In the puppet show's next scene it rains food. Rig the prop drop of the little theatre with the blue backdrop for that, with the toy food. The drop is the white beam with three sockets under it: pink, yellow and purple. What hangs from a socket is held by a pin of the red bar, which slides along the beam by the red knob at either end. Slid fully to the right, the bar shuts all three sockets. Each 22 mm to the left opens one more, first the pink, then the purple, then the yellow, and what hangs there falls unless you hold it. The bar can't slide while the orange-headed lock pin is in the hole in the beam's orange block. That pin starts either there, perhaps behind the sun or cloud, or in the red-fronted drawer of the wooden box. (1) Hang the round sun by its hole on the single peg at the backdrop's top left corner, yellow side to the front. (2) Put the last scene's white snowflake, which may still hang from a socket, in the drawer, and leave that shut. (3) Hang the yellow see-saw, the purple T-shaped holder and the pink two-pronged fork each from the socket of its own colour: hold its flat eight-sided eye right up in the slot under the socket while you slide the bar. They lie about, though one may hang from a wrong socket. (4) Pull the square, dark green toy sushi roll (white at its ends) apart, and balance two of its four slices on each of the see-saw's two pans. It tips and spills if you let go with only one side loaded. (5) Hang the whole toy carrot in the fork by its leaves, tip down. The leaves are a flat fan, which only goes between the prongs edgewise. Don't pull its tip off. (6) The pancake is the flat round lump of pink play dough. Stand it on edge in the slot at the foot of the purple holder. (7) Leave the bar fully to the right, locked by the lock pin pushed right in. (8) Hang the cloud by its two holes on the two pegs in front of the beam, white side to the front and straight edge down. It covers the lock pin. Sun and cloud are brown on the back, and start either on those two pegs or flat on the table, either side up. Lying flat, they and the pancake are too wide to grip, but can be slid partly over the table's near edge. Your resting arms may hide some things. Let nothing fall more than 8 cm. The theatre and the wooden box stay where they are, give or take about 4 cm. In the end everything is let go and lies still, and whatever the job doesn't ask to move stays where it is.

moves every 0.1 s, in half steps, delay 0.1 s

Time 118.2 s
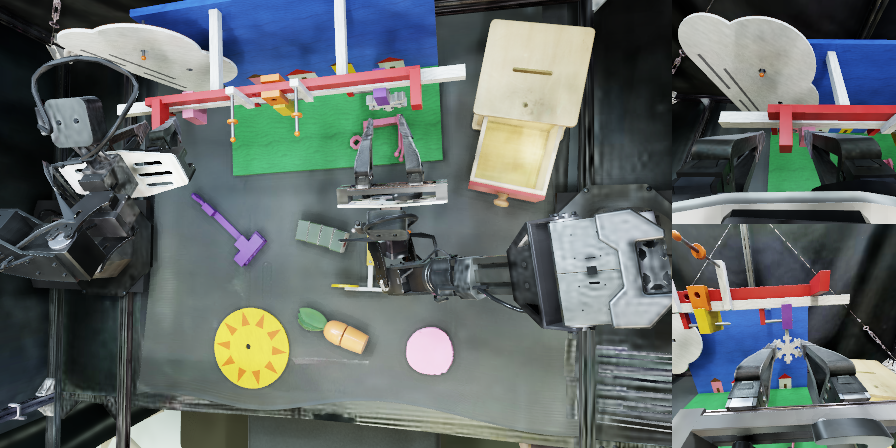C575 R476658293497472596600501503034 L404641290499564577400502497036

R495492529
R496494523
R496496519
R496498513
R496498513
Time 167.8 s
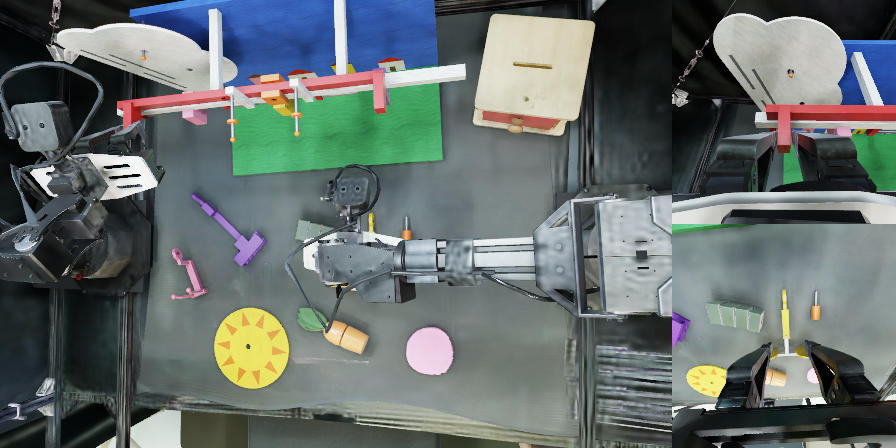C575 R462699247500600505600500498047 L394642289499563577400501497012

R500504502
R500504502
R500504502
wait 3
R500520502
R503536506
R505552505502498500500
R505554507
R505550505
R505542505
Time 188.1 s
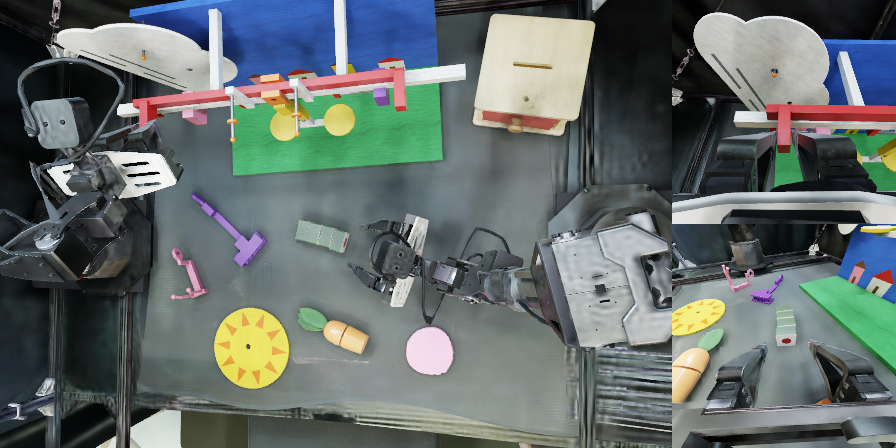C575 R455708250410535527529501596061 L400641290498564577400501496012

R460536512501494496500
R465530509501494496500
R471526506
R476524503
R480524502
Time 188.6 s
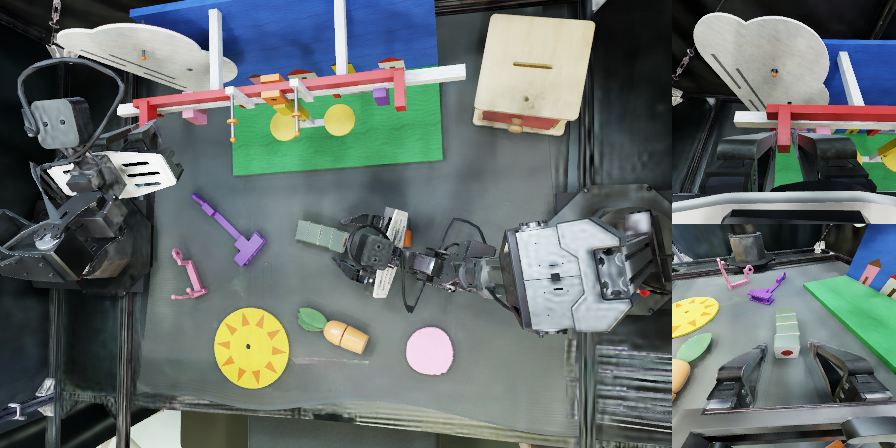C575 R447712253410535525526500597061 L400641290498564577400501496012

R486520501
R490518500
R490518500
R490518502
R496518501
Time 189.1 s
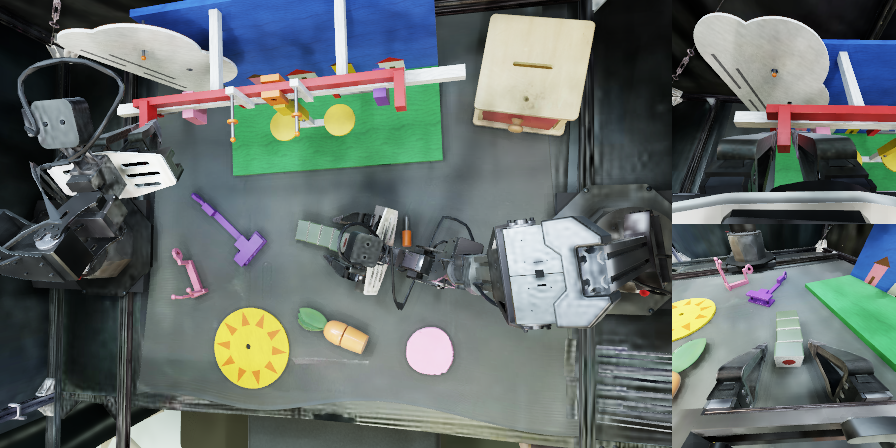C575 R442713253410536524526500597061 L400641290498564577400501496012

R500510498502498500500
R499500496
hold
R502504498
R502504500
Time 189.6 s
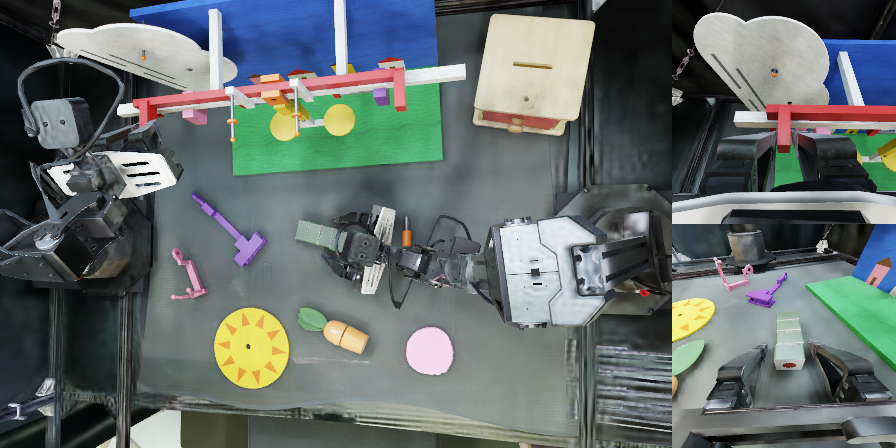C575 R442713254410535524526500597061 L400641290498564577400501496012

hold
R502504500
R502504498
R502504498
R502504498
R502504498
R502504498
R502504498
R502504498
R502504498
R502504498500500500460
R502504500500500500460
R502504500500500500460
R502504500500500500463
R502504500500500500463
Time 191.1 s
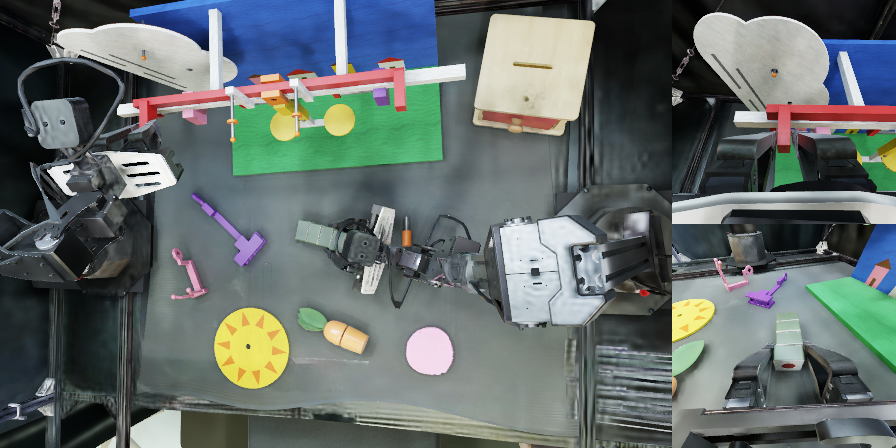C575 R442713254409535524526499597038 L400641290498564577400501496012

R502504500500500498463
R504506499
R502504500
R502504500
R502504500
R502504500
R502504500
R502504500
R502504500
R502504500
R502504498
R502504498
R502504498
R502504498
R506490499 L500502500500500500523
R510476500501500496490 L498500500500500500523
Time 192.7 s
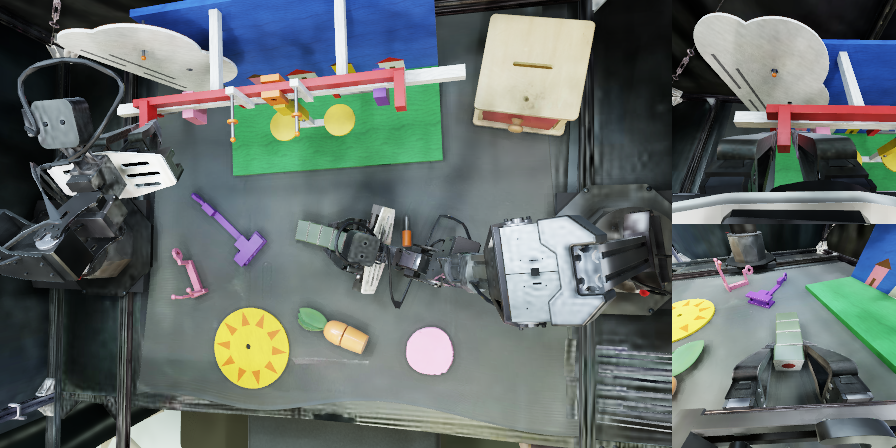C575 R442713254410535524526500597038 L400641290498563577400502496015

R510446500502502498490 L498502500498500500518
R508422498500504500490 L500504498
R505434495 L499504496
R506432497498506502490 L499496484
R504428499500510502490 L501486473
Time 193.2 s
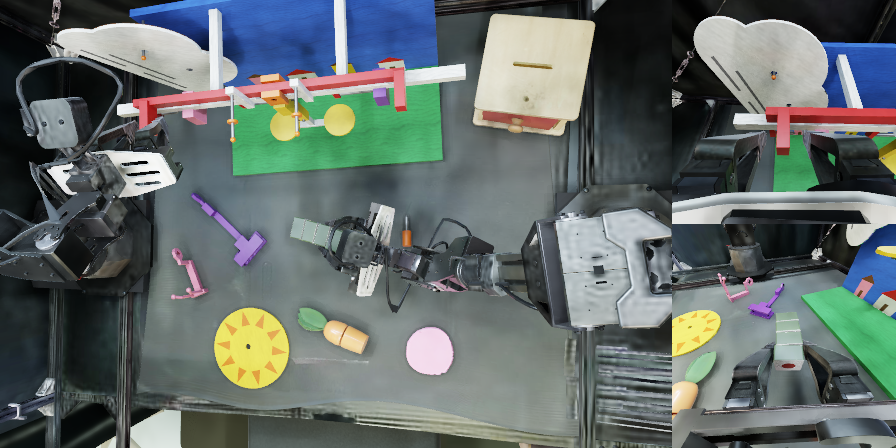C575 R443702254411536527528499596038 L400641290498563578400502496033

R502414500500512502490 L502478467
R500434498499508504490 L505486473
R500430500497508505490 L505484471498506498500
R503424506497510505490 L501480465498508498500
R505408503497512505490 L500474459495510497500
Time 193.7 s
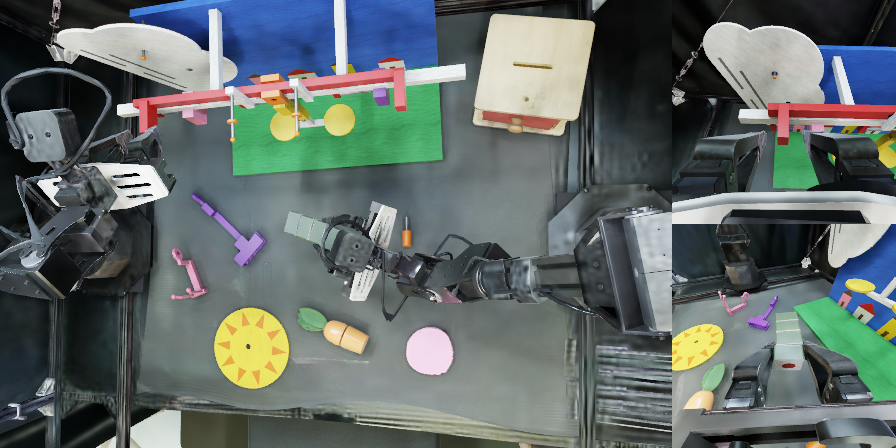C575 R444689255413537534535498594038 L401637285499563578400503497033

R507404505497512505490 L504486458495520495500
R507406505495512505490 L507500462495530493500
R502434502495508505490 L505506471495526497500
R500454500497506505490 L511520473495530497506
R500464498 L517530472495538495506
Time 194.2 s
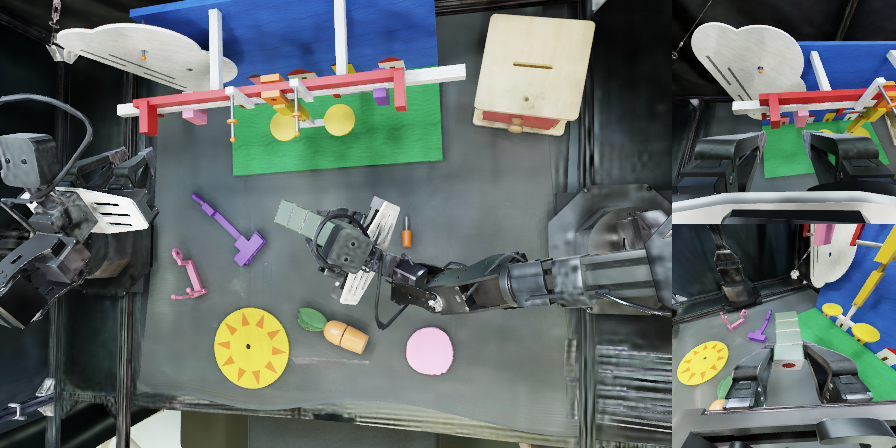C575 R447672257416536540543500590038 L402634278516563576401509513036

R500472498 L527542470497546493506
R500478498 L529550470497548493500
R499488496 L532560474497548494505
R497490494 L532564476497548494500
R497492494 L532568477497548493505
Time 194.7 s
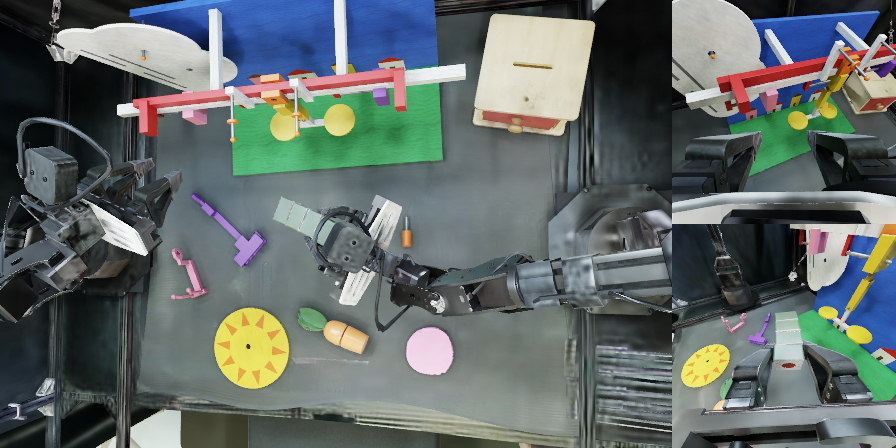C575 R447669258416536541544501590038 L409642273546561565413517546044

R497494494 L530572478497548493500
R497492494 L528570478496546491500
R497492494 L526568479496544489500
R497492496 L523562479497544486505
R497492496 L521556480499544484505
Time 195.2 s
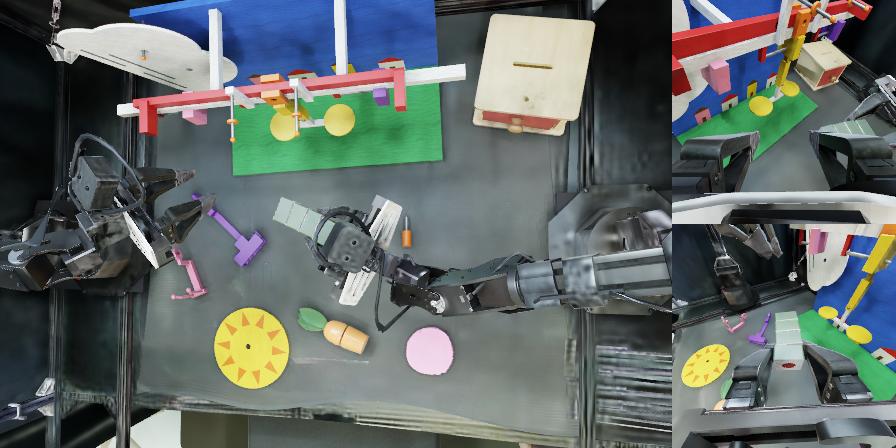C575 R447669257416536541544501590038 L416655269571555544436525573049

R495494497 L517548482501542482506
R497494494 L515540483500540480500
R497494494 L513534483502538477500
R495494497 L513526483503538475500
R495494497 L511524484505536475500
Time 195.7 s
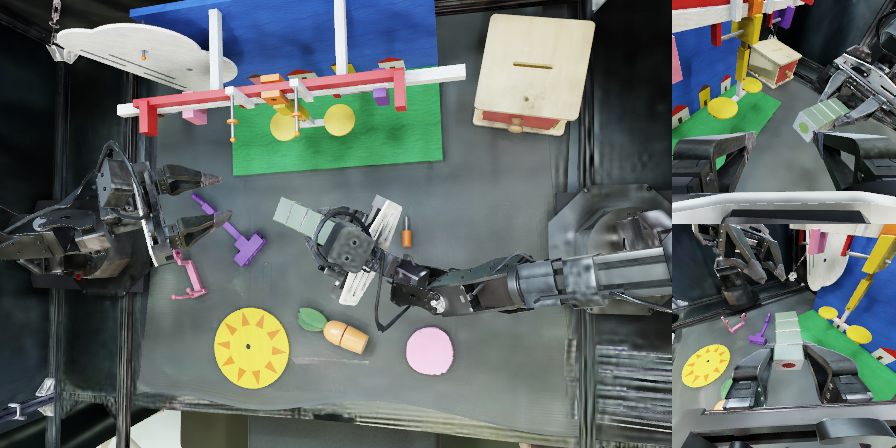C575 R447669257416536541544501590038 L419661266589540520466531589054

R497494496 L511524484507534474500
R497494494 L509522484507532472500
R495494497 L510518486504528469500
R495494497 L506518487506528466500
R497494494 L504516487508526466500
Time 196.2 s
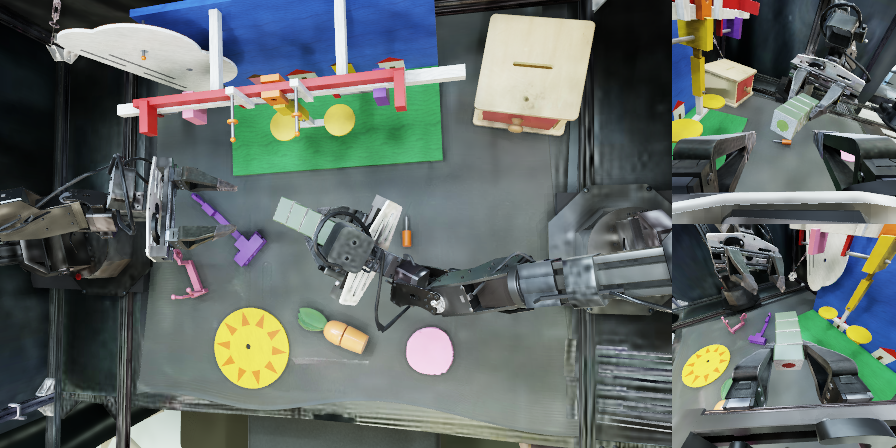C575 R447669257416536541544501590038 L421664262598522499496525597054

R497494494 L504516489507524464500
R497494496 L505516493505524464500
R495494497 L507512503504518469500
R495494497 L508506509501512473500
R497494494 L510502512501506475500
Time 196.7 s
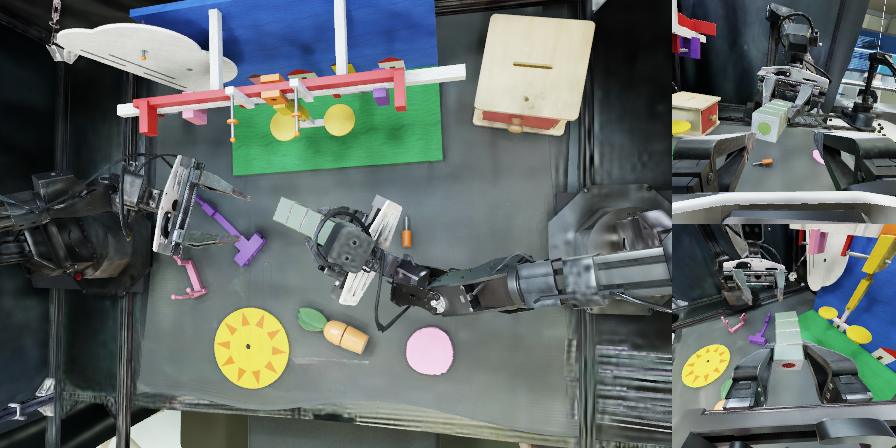C575 R447669257416536541544501590038 L423668259597497477523515596054

R497494494 L513496514503506475500
R495494497 L518496519504510469500
R495494497 L521500524504512467500
R497494494 L517500525501510473500
R497494494 L515500524500508480500
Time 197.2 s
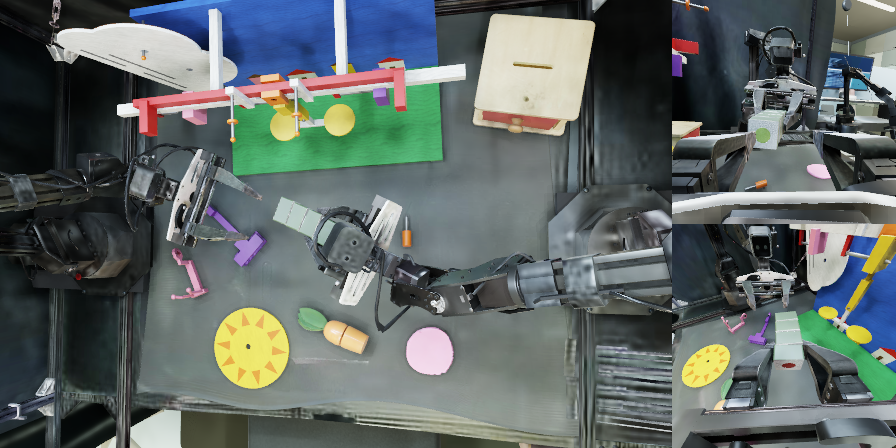C575 R447669257416536541544501590038 L427669259592481466536507593054

R495494497 L514500522501506482500
R495494497 L512498522501504484500
R497494494 L512498522501504484500
R497494496 L510498520501502485500
R495494497 L510498520502502487500
